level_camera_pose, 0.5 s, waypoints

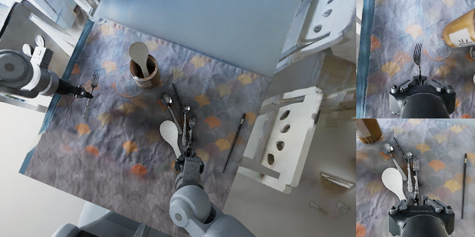R 40 838 -15, 6 90 43, 99 0 -13, 20. L -321 824 187, 31 95 0, 92 -29 -25, 7. Camera 893, 0 99 13, 100 0 0
R510710246506590543599500487020 L420706297531595500592471475007

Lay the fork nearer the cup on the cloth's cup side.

R510710246505590542599500487020 L397719307531595499591470470000
